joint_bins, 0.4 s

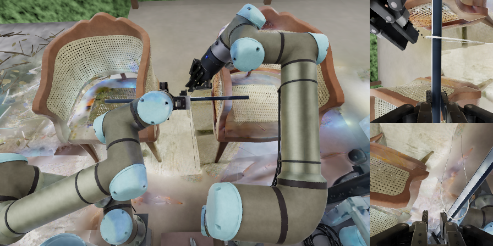R joints 84 -96 70 -61 -57 -116, 426 -34 876, 0 54 -84, -94 -29 -18, 20. L joints 16 -120 101 -87 -47 -157, 388 59 849, 71 0 -71, -71 0 -71, 15. Camera -112 -14 1409, 57 1 -82, -2 -100 -2

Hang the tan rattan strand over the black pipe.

95 128 104 171 122 90 59 128 128 128 128 128 128 0
